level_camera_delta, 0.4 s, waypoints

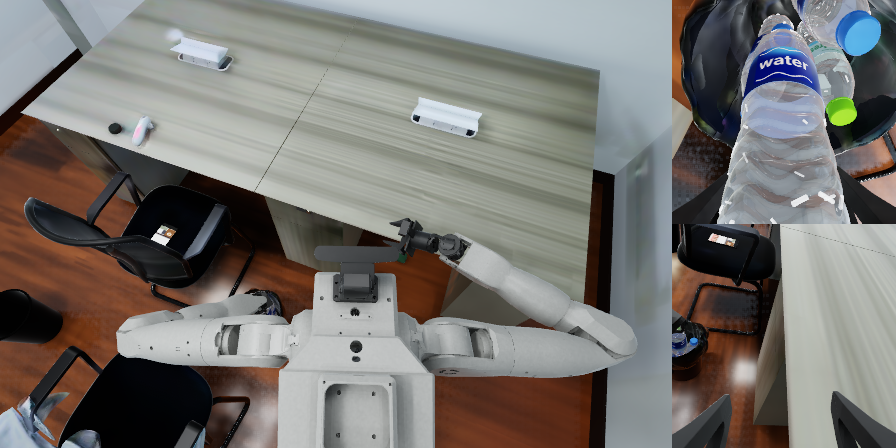R 160 1045 527, -79 42 45, 38 -24 89, 61. L -365 1547 427, -19 95 24, -81 -1 -59, 59. Camera 1142, -1 88 47, 100 2 0

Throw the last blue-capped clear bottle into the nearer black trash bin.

R500500500500500500499 L508521494499501498460
